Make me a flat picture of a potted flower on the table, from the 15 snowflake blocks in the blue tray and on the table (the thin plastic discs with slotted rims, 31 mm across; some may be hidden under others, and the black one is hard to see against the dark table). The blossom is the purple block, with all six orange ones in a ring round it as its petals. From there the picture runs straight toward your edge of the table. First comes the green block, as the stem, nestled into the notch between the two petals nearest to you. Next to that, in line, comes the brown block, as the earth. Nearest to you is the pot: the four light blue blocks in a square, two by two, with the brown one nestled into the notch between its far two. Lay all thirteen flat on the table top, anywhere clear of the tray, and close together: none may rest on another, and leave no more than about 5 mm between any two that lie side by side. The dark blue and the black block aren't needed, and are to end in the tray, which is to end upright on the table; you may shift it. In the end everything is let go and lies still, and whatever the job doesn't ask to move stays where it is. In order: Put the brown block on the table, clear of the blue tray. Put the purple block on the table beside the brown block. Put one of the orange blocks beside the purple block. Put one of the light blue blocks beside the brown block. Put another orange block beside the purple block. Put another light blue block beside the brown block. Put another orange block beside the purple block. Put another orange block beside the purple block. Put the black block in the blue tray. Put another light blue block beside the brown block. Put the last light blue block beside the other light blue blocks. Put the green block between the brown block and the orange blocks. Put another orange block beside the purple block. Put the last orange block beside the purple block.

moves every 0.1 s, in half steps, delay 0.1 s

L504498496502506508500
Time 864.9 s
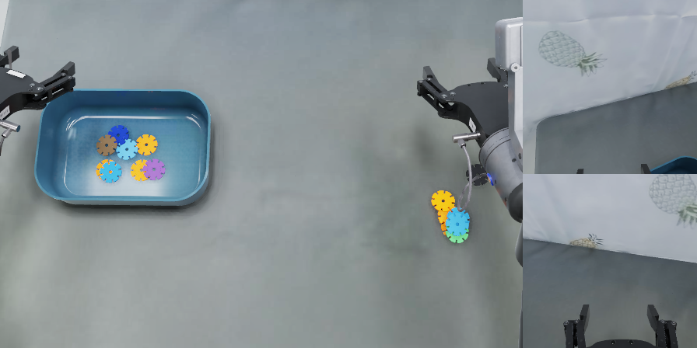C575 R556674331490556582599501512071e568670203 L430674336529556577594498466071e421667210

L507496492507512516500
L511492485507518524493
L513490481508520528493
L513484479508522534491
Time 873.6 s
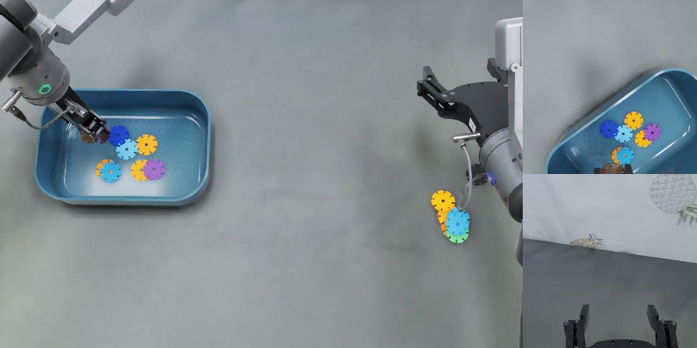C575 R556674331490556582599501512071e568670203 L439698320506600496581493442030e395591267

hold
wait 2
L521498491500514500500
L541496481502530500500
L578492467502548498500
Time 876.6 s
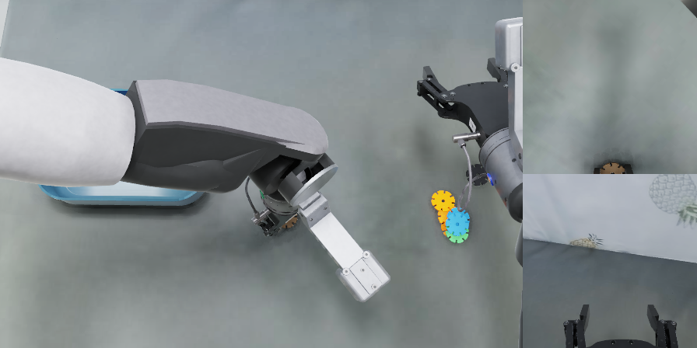C575 R556674331490556582599501512071e568670203 L504714293500600500423500436030e440598288

hold
hold
hold
hold
L500500500500500500514
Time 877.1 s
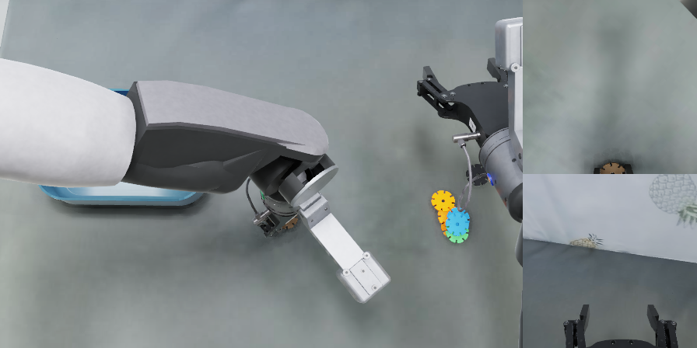C575 R556674331490556582599501512071e568670203 L504715293500600500423500436030e440598288

hold
L500500500500500500496
L500500500500500500491
L500500500500500500493
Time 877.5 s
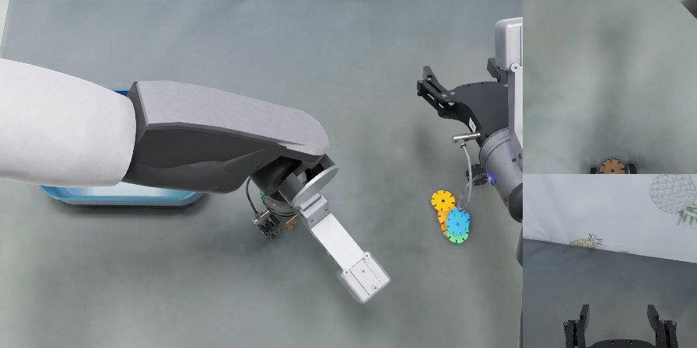C575 R556674331490556582599501512071e568670203 L504715293500600500423500436036e440598288

hold
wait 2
L492466502498498502509
L484434507498496502509
L446416529500496500506
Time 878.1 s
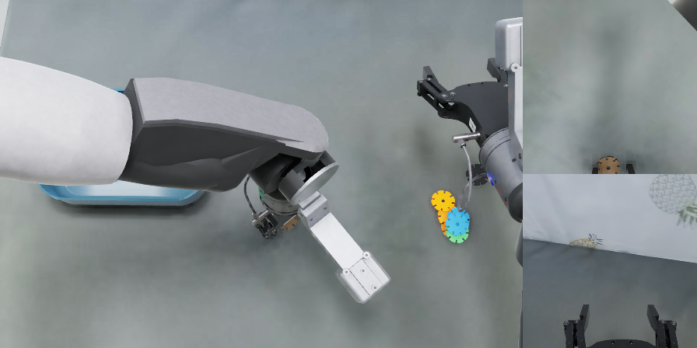C575 R556674331490556582599501512071e568670203 L503711293499600499423498436037e437595287

L407416544500496502500
L375436556500492504500e386458463
L367454560500492502500e383480457
L363480554498492500500
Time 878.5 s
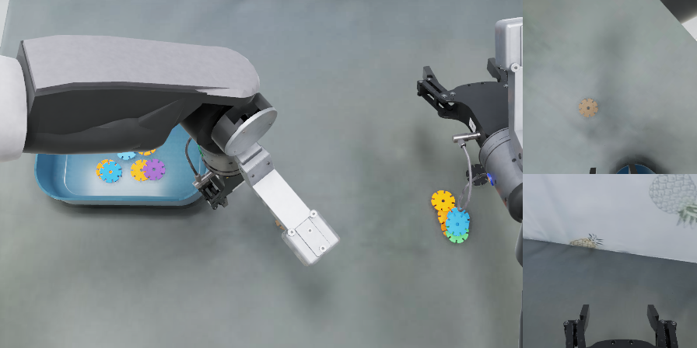C575 R556674331490556582599501512071e568670203 L484697301497600498425497434040e422585282

L363494556498492502500
L387536545498492504500
L416570535500492504500e465558488
L455574511496496502500e480566497
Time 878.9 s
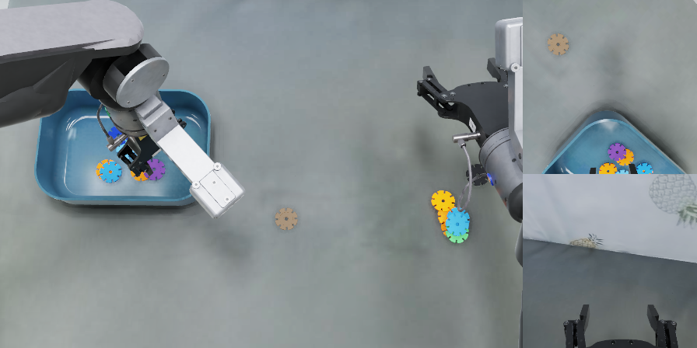C575 R556674331490556582599501512071e568670203 L460700312496600498428495431040e408586276

L484558497496496498500
L500528498
L502510498
hold
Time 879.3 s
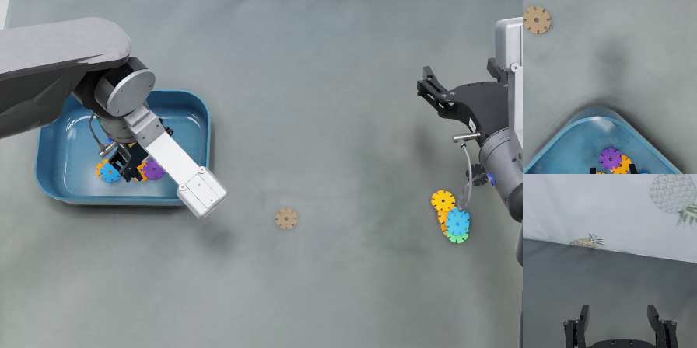C575 R556674331490556582599501512071e568670203 L456709312496600496429494430040e406595276

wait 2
L502512500
L500524498
L498526496
L498524496
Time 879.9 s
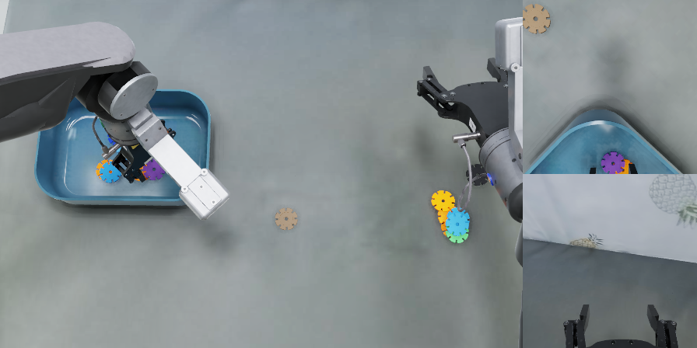C575 R556674331490556582599501512071e568670203 L457712312496600496429494430040e406596276

L500516498e496524498
L500512498e494524496
L502508498498498500495
L498508500500498500495
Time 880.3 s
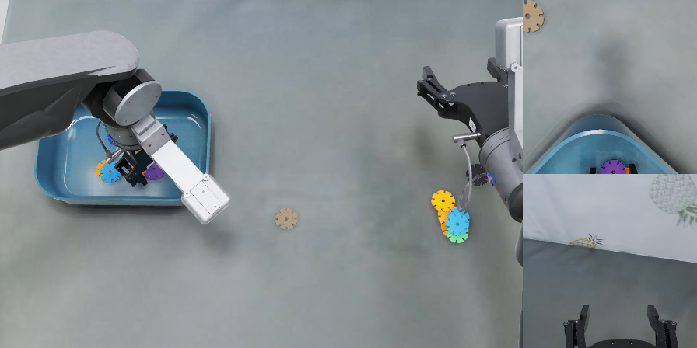C575 R556674331490556582599501512071e568670203 L457715312496600496429494430040e406599276

L498506500500498500486
L496504498500500500489
L496504496498500502493
L496504496498500502495
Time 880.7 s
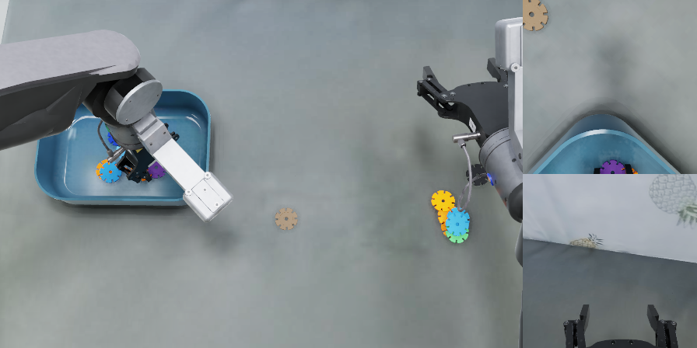C575 R556674331490556582599501512071e568670203 L457715312496600496429495430030e406600276

L496502496498500500495
L496502494498500500495
L496482496500498500505
L496462496
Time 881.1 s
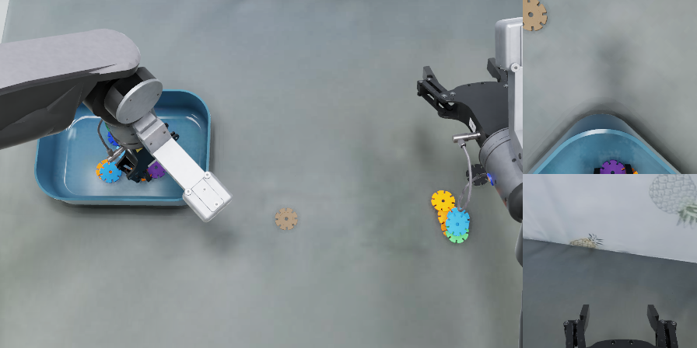C575 R556674331490556582599501512071e568670203 L457715312496600496429494430030e406599276

L500436502
L504422506
L504426508
L505434510
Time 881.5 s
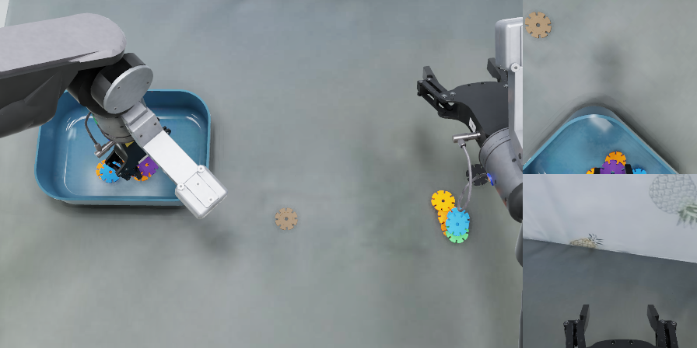C575 R556674331490556582599501512071e568670203 L456704311495600495429493429030e403594274

L504460506
L504482506
L502494502
L502494504
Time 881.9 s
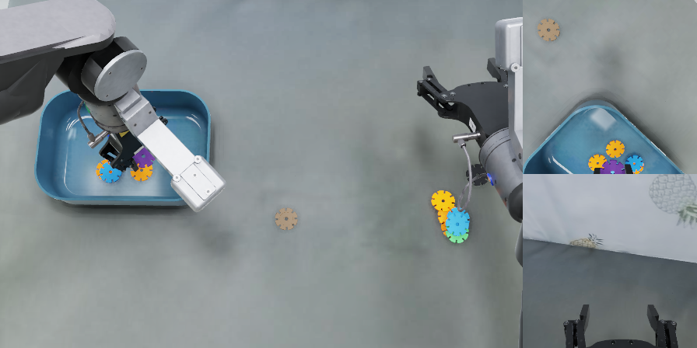C575 R556674331490556582599501512071e568670203 L456698311496600496429494429030e402591273

L502494504
L502494502
L502496502
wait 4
L530496504500502500500
L560492506
